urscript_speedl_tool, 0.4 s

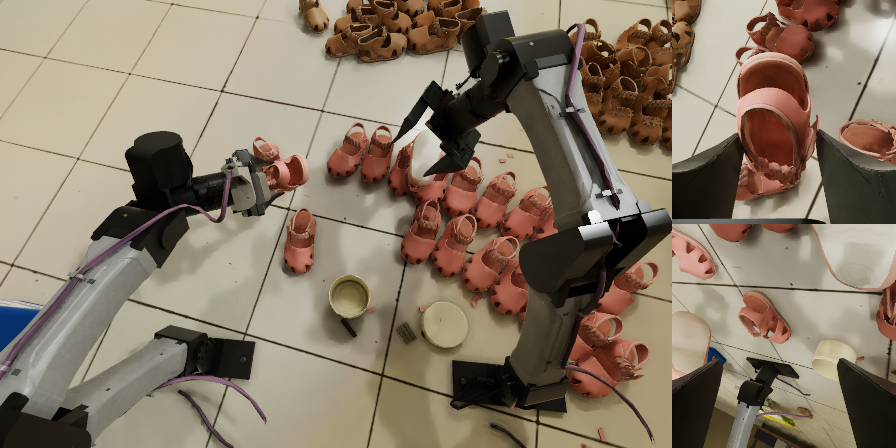R 124 528 331, -45 88 12, 73 44 -53, 86. L -136 520 279, 85 35 40, 21 48 -85, 53. Camera 722, -4 94 34, 100 4 0

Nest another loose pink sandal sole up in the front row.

speedl(in_tool([-0.108, -0.032, 0.018, 0.49, -0.88, 0.52]), a=5) # right
rq_move(1) # right
speedl(in_tool([0.135, 0.047, 0.136, 0.29, 0.81, 0.24]), a=5) # left
rq_move(215) # left
